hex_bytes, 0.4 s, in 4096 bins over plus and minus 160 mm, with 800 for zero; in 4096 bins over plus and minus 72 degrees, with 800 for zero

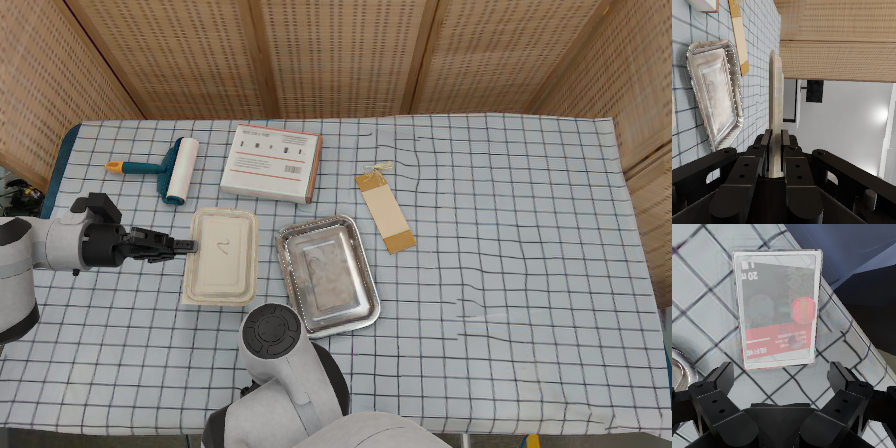R -106 806 20, -10 99 -12, -65 -16 -74, 85. L -259 671 225, 99 17 3, 17 -99 1, 9. Camera 870, 1 93 37, 100 -1 0

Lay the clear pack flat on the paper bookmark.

7F57DA933800800800000806800800800800800E57
